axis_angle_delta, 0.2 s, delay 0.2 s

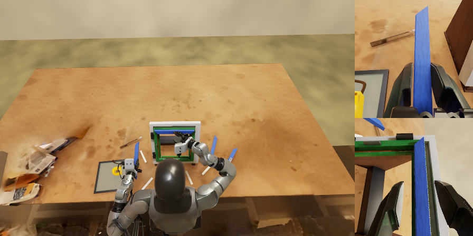R 307 -2 260, 57 75 -33, 51 -1 86, 41. L 231 238 89, 90 -2 -44, 0 -100 5, 22. Camera -81 -14 1034, 55 0 -84, 0 -100 0

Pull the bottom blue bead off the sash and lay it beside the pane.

right position: 0.3 0.0 0.4; rotation: 0.19 -0.94 -0.30 1.3; gripper: 4.0
left position: 0.7 1.2 -3.9; rotation: 0.00 0.68 0.74 20.3; gripper: 0.0
